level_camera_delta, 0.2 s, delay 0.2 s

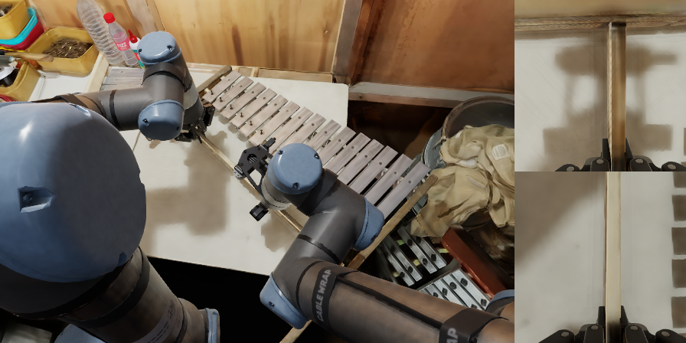R -19 723 283, -15 97 21, 71 -4 70, 13. L -203 723 475, 3 100 2, 72 -3 69, 13. Camera 771, -6 89 45, 100 7 0

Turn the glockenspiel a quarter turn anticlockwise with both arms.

R499486501502500499487 L500486501501500499487
